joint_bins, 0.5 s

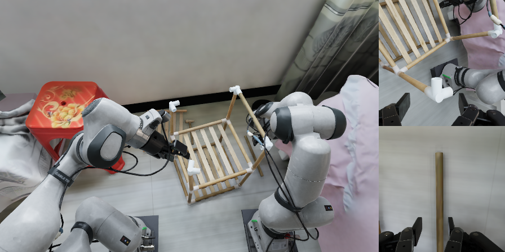R joints 0 31 -9 -133 35 157 -51, 468 -412 116, -3 16 -99, 15 -97 -16, 42. L joints -36 -59 7 -151 -32 105 -14, 193 68 617, -12 -62 -77, -19 -75 63, 75. Camera -110 50 1338, 52 -3 -86, -6 -100 -1

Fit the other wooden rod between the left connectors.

122 143 136 135 134 136 123 120 128 128 128 128 128 128 128 212
